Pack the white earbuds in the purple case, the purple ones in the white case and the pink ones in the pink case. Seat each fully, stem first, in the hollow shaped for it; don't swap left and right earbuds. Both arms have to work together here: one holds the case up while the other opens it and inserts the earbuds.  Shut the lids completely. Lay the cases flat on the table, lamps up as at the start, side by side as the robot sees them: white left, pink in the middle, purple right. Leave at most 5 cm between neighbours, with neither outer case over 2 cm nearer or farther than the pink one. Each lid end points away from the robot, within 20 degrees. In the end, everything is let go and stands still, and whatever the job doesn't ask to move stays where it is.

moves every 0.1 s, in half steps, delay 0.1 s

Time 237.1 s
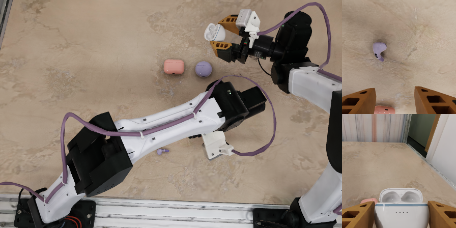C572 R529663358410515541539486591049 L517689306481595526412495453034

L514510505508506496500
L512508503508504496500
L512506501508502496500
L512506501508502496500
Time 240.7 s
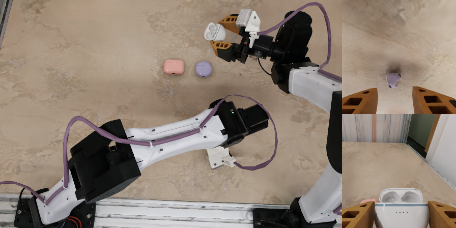C572 R529663358410515541539486591049 L522697303487594532408501461029

L504544502498502506494
L502544502498502506494
L500540500498502506494
L500526500498502504494
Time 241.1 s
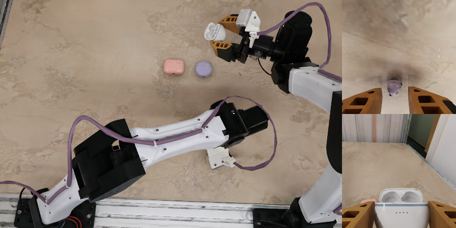C572 R529663358410515541539486591049 L523699303487594532408500461021

L500510500500502502494
L498504498498502504494
L494498498498502504494
L492492496498500504495
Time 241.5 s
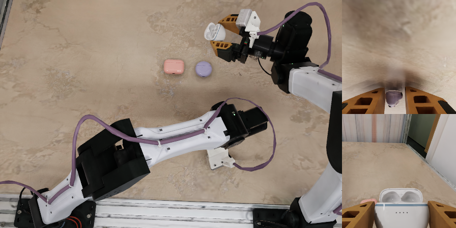C572 R529663358410515541539486591049 L523702303486594531408499462015

L492482496498500506495
L490470497498500506507
L490454497498500506500
L492440496
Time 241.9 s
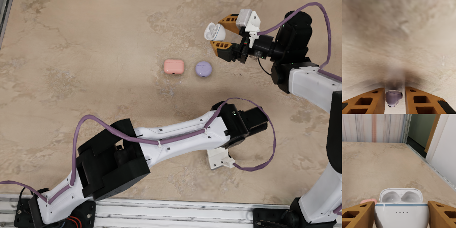C572 R529663358410515541539486591049 L523702303485594531408498462015

L496434498500500502500
L498434500500500500500
L496444498
L494454496
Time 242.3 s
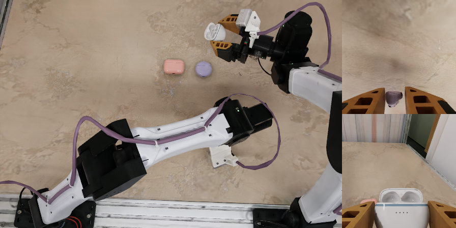C572 R529663358410515541539486591049 L524696304485594531408498462015

L490462497
L490466497
L492466496
L494466498
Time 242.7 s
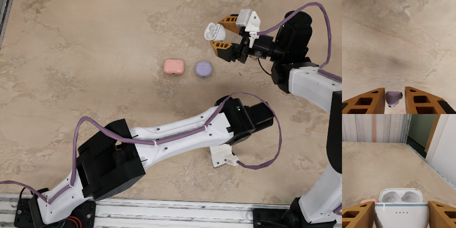C572 R529663358410515541539486591049 L524695304485594531407497462015

L496468498
L498472500
L498478500
L500480500
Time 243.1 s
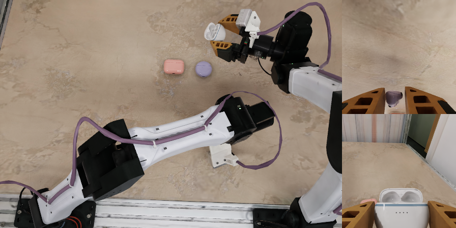C572 R529663358410515541539486591049 L523694303483594530408496462015

L502482502
L504488502
L502496502
hold
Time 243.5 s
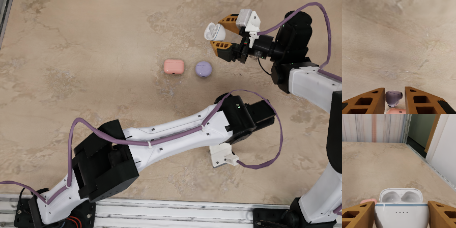C572 R529663358410515541539486591049 L523691303485594531407497462015

hold
L502504500
L500504500
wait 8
L478480507501476490500
L455458515503452482500
L421422527504428472500
L400392540506412462500
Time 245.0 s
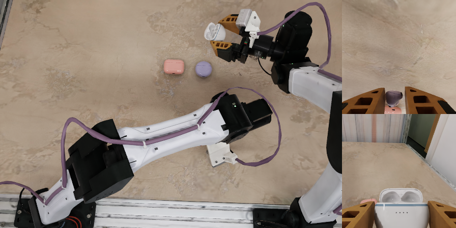C572 R529663358410515541539486591049 L519688304485594531412501453015

L384380543506402460500
L378382535504400460500
R504494508504504502500 L379392529500398460500
R507488518508510502500 L379402525498398460500
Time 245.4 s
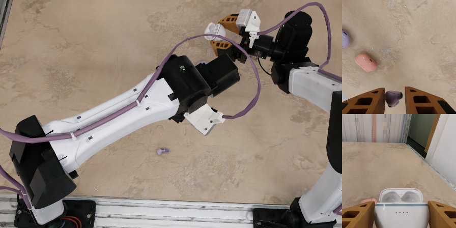C572 R529663358410515541539485591049 L502666314492594534446524420015

R479476511516514503500 L387408527498396458500
R450470505522518503500 L398404530501394454500
R413460489528522506500 L414402535505394450500
R381446479537520508500 L422402537507392448500
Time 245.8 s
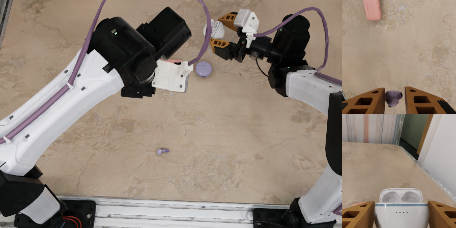C572 R526661359413512548545479587049 L482650322494594534499534406015

R374434477539524512500 L432414536507392446500
R381428485541528516500 L438424538507392446500
R391426488537532522500 L448436537507392446500
R393430490534532526500 L456442541509390445500
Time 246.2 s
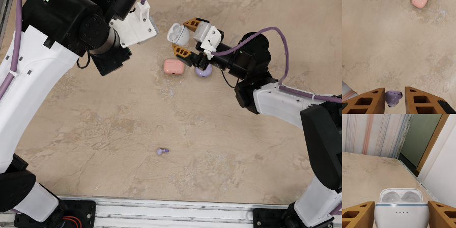C572 R503655352415501553550466580049 L469635330497592539555534424015

R391440492528532530500 L473458548507400450500
R388450499524532535500 L483474557505410454500
R384458499522528537500 L488490561501410454500
R382462495520526537500 L483492559501406452500
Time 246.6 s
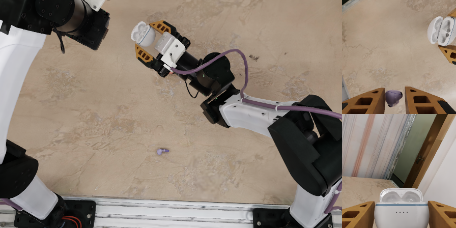C572 R482646346421483559561462570049 L462623336498588547590522463015

R397466492518520533500 L483498545503414454500
R440476501511518523500 L487508523498440466500
R481490511507514514500 L499518510493464480500
R503500520504512508500 L504524508489482489500
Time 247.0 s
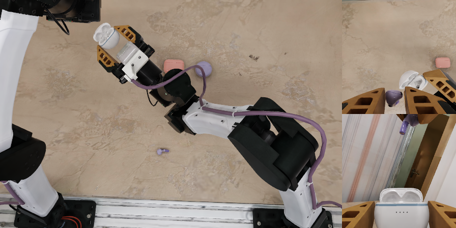C572 R465640341427468561569467565049 L459620343498586552600503499015

R503506522504510506500 L506522508490490495500
R501510520504508504500 L504524508490494497500
R499512518502506502500 L504526506490496497500
R499514514 L504524504490496499500
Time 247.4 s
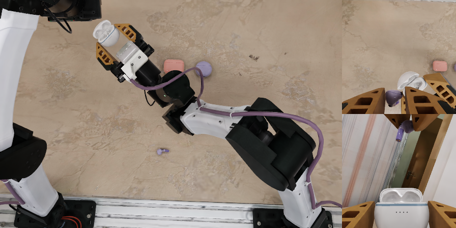C572 R466639342430465563571468562049 L459619343498585552600500504015

R501510510 L502516500492498498500
R500500506 L500510496494500500500
L498504492
L495502490
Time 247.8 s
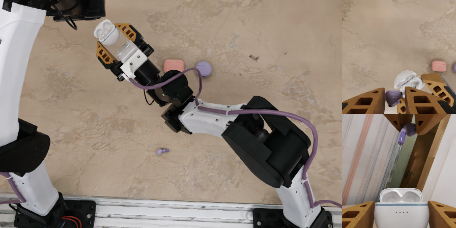C572 R466641344431465564573468561049 L460622345499587549600499506015

L495502490
L495502490
L495502490
L495502490
L495502490
L495502490
L495502490
L495502490
L495502490
L495502490
L495502490
L495502490
L495502490
L495502490
L495502490
R484500495502500502500 L496500494498498500500
R469498490504500506500 L498498498500496500500
R471498490504500504500 L500506498500492498500
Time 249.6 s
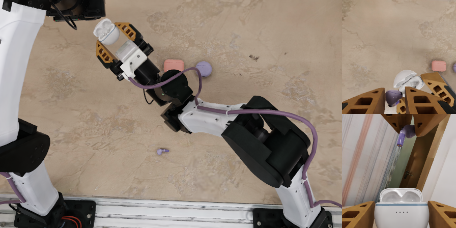C572 R465640344432465564573468560049 L460622345499587549600498506015

R483500489 L500514500500488496500
R489496485 L502520502500484494500
R493494488 L506514508506482492500
R493494488 L511504517511480489500
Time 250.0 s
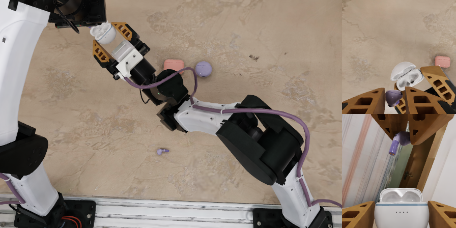C572 R463641345432464564573468560049 L459627342496590543600500510015

R493494488 L514498527515478487500
R493494490 L518494535519480487500
R496496492 L520494537521482489500
L522492541523484489500
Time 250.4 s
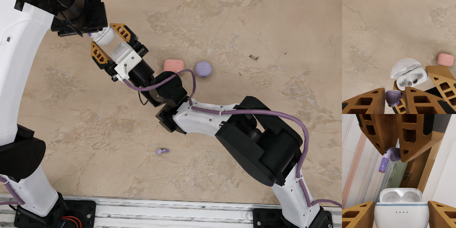C572 R463641343432463564574468560049 L458631340494592538598499518015

L525486545525486489500
L525484549529488488500
L525484549529488488500
L525480553529492490500
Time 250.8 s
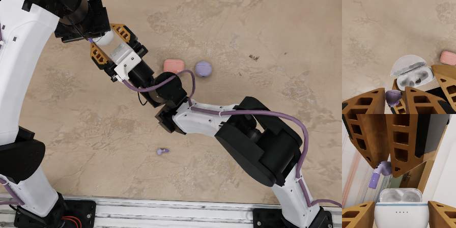C572 R463640343433462564574468559049 L458635338492594534597500523015

L528472560533494488500
L528470560535494488500
L528470560535496488500
L528470560535496488500
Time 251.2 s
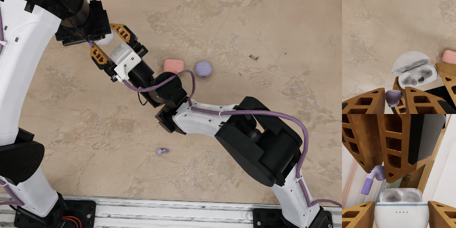C572 R463640343433462564574468559049 L458636338491594533597501525015

L530466562535496488500
L530466564535498488500
L530468564535498488500
L528468562533498486500
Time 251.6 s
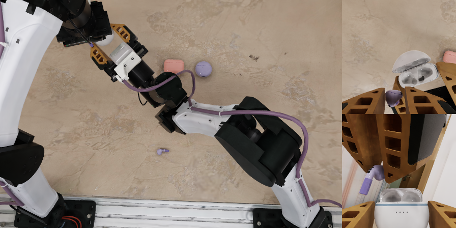C572 R463640343433463564574468559049 L458635338490593534597501526015

L525472557529500486500
L523476551525500489500
L519478543521500491500
L516482535518500491500
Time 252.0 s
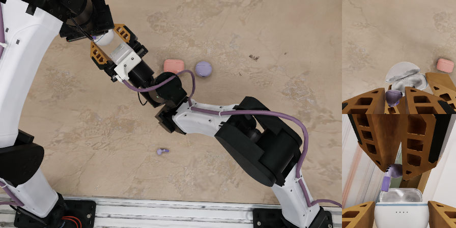C572 R463640343433463564574468559049 L459634341491591540596497527015

L514486527514500493500
L509488520510500495500
L507492512506500496500
L502496506
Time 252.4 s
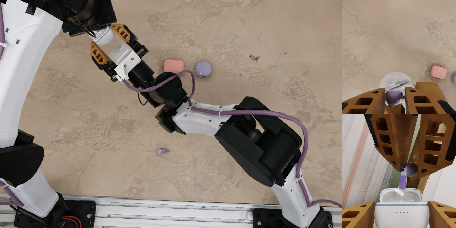C572 R463640343433463564574468559049 L461632345494589545596494526015

L502498504
hold
hold
hold
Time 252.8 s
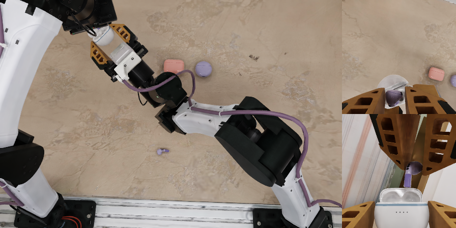C572 R463640343433463564574468559049 L461632346494588547596492526015

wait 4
L502504504
L505506510
L505508512500500500500
L508520508
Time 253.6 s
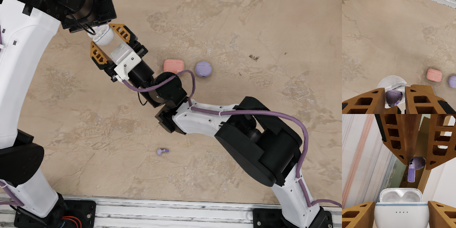C572 R463640343433463564574468559049 L461630346495587548596491526015

L510530505
L510536505494500502500
L508540502492502504500
L508530500494502502500
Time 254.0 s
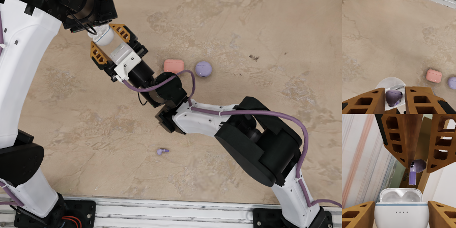C572 R463640343433463564574468559049 L462631347495587548596491527015

L508522500
L506516500
L506516500
L506516498
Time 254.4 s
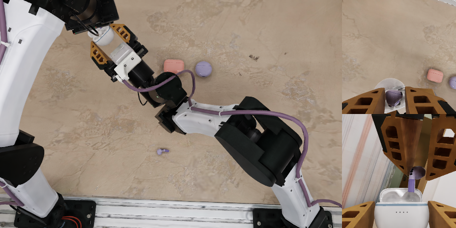C572 R463640343433463564574468559049 L462633347495588548596491527015

L506514498
L504510498
L502506500
L500504500
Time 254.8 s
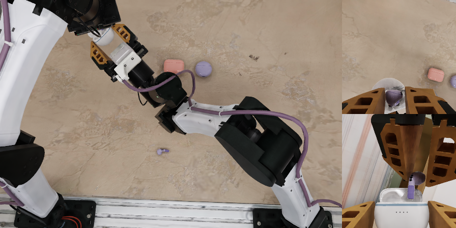C572 R463640343433463564574468559049 L462634347495588547596492526015

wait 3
L502500498
L506502500
L506506496
L506508494
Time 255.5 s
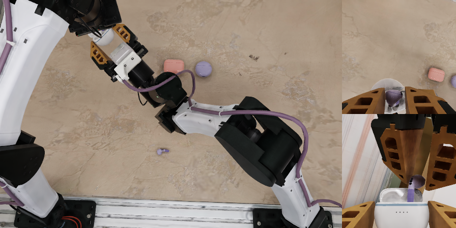C572 R463640343433463564574468559049 L463635347495588546596492526015

L501508490
L499500490
L501500490
L504500494
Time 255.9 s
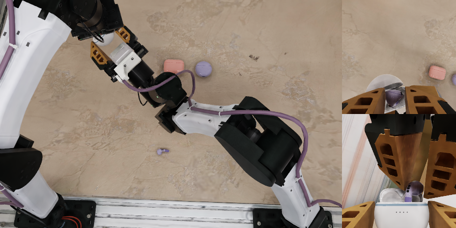C572 R463641343432463564574468559049 L463637345495589546596493526015

L504506496
L506510496
L504506496
L504502498
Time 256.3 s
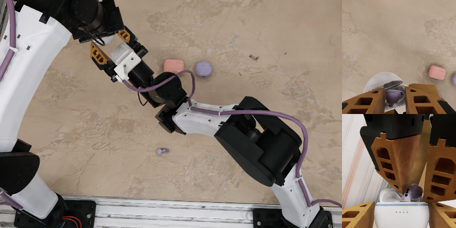C572 R462641343432463564574468559049 L464638345495588546596492526015

L504502498
L504502496
L504502496
L504502498
L504502498
L504502498
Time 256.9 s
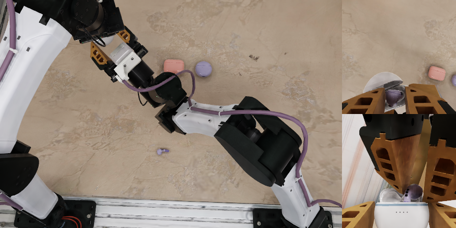C572 R462641343432463564574468559049 L464638345495588547596492526015

L504502498
L504502498
L504502498
L504502498
L502502498
L502502498
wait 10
L502502498498500500514
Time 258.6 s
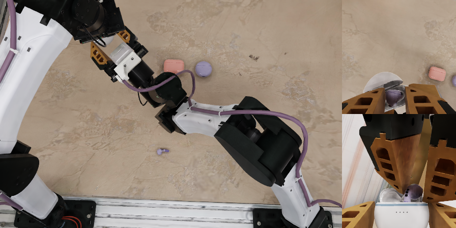C572 R462641343432463564574468559049 L464638345494588547596492527015

L502502498498500500507
hold
R500496496
R500494496 L494502502
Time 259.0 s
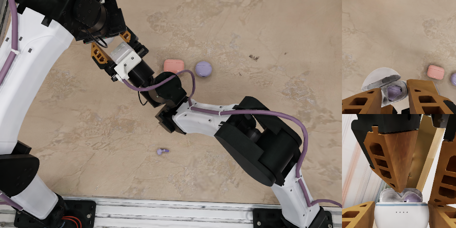C572 R463641344433464565574468559049 L465638344495588547596492526022

R500494496 L492500502
R500494496 L492500502
R500494496 L490502499498498504500
R500494498 L488504497498498506500
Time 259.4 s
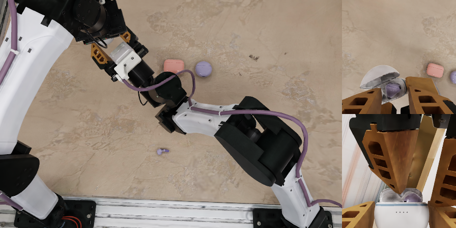C572 R463641344433464565574468559049 L465638344496589546596491525022

R500496498 L488492499
R500496498 L490478501
R493494490502492502500 L497462510508500500500
R487494483502484502500 L501458518512500497500
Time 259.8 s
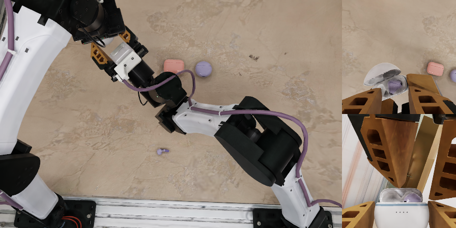C572 R463641343432463564574468559049 L465635343496589546596491525022

R512492503502474502500 L492452504518508497500
R542494530502468502500 L485442491522516497500
R582494567504466502500 L490474473515538509500
R616494601502468502500 L500492460509558516500
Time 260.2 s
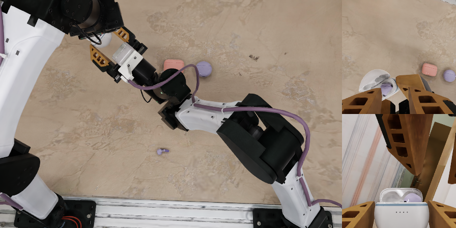C572 R461640341426462555566466567049 L465631343499587549597488522022

R612496600502474502500 L513532453500578526508
R589502583502476502500 L525566454492592531508
R537526542496478498500 L537592446486602533510
R499546512490482495500 L547596439486606529506
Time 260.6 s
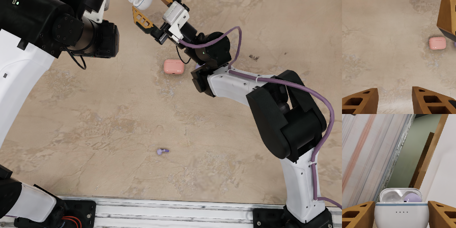C572 R485632361424455547564464568049 L465636333504590543600499493029

R482550497488486495500 L556594427487608523500
R484544501488492497500 L563592418487608519500
R488542507488496497500 L571592408489604517500
R489544511486498497500 L577596405489600515500
